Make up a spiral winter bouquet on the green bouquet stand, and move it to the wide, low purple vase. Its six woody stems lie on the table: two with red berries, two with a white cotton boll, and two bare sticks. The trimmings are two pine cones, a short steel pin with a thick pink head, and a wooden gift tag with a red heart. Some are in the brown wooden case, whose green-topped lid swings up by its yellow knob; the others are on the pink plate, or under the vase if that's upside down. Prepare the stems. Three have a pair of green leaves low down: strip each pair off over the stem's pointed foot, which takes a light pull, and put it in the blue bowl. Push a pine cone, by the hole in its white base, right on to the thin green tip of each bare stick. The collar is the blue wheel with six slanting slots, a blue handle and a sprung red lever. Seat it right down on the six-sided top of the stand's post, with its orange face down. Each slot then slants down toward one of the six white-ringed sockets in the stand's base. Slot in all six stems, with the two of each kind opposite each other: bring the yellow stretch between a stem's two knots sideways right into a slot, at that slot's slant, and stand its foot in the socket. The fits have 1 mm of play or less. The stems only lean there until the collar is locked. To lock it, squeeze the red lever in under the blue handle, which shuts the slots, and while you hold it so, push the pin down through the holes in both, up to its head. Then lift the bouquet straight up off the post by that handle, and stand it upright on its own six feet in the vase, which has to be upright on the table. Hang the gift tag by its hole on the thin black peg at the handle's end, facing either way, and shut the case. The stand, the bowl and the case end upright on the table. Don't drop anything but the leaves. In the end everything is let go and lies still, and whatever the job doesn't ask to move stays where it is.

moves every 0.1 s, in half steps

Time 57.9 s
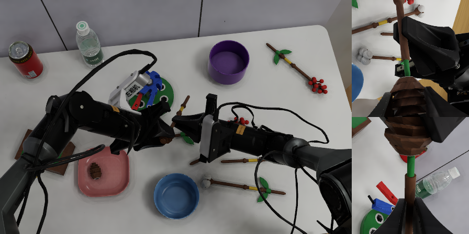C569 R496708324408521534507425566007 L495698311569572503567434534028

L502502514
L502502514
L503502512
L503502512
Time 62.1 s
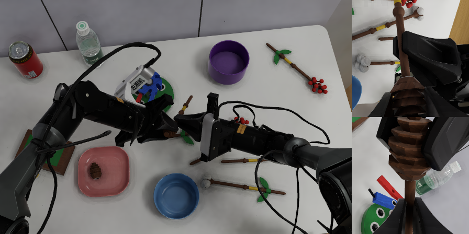C569 R497709325409523535507426566007 L497702315571571499567434534028

R498494498 L503506512
R498494498 L503504512
R496494498 L503504512
R497494496 L503504512
R497494496 L503504510
R497494496 L503504510
R497492496 L501504510
R497494496 L501504510
R497494496 L501504510
R497494496 L503504510
R497494496 L503504510
R496494498 L501504510
R496494498 L501504510
R497494496 L501504510
R496494498 L499502506
R496494498 L498500500500498500490
R496494498 L497498496
R496494498 L495494493
R498494498 L495492491
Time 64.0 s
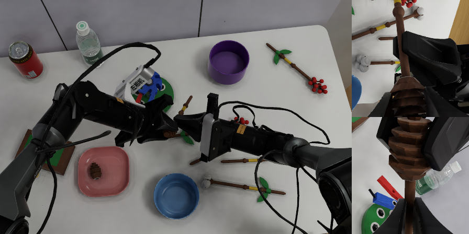C569 R497709325409522535507426566007 L496702315571570499567433534028

R500496500 L495492491
L497494492500498500521
L499496494500500500521
L499496494500500500516
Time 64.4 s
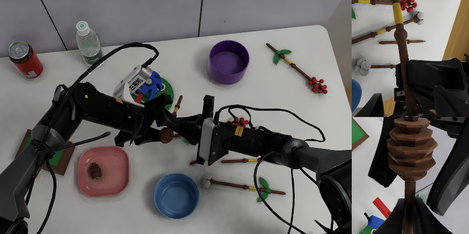C569 R494704321406515529508423564007 L496702316571571502566433535047

R519530524493512487494 L500490486
R523536529492514485494 L500488482
R519534524492512487494 L500488482
R518530520493510489494 L500490486
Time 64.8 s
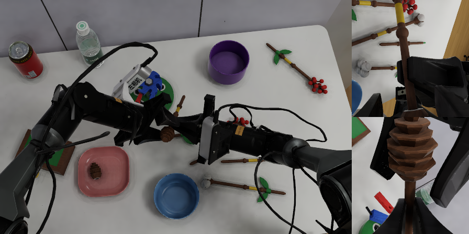C569 R495706323407518531507424565007 L496703316571571502566433535048

R512520514495508491494 L499490488
R507514509497506496494 L499490490
R503508504 L501494494
hold
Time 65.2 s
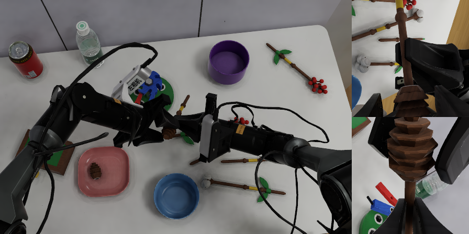C569 R496707324408521533507425565007 L496701315571570501566433535048

L492492501
R500504498 L486482500
R500504498 L474472501
R500504498 L465462504
